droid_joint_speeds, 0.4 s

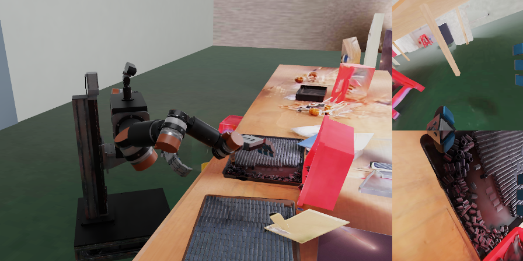R joints 30 39 110 73 -108 -43 41, 587 -456 90, -2 3 -100, -100 2 2, 142, tips -102 -33 150, -164 -200 127, -134 -218 125, -105 -237 123. L joints -80 -76 -125 87 -69 -109 -3, 458 434 -301, 88 28 -38, 27 -96 -7, 144, tips -104 36 147, -157 204 127, -126 221 126, -95 234 127. Torso joints 280. Base. Head 0 24. Camera -52 -2006 854, 23 91 -34, 97 -25 0

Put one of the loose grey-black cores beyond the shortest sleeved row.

[0.00, 0.00, 0.00, 0.00, 0.00, 0.00, 0.00, 0.00, 0.000, 0.000, 0.000, 0.000, 0.000, 0.000, 0.000, 0.000, 0.000, 0.000, 0.000, 0.000, 0.00, 0.00, 0.00, 0.00, 0.00, 0.00, 0.00, 0.01, 0.000, 0.000, 0.000, 0.000, 0.000, 0.000, 0.000, 0.000, 0.000, 0.000, 0.000, 0.000, 0.000, 0.049, -0.001, 0.080, 0.00, 0.00]
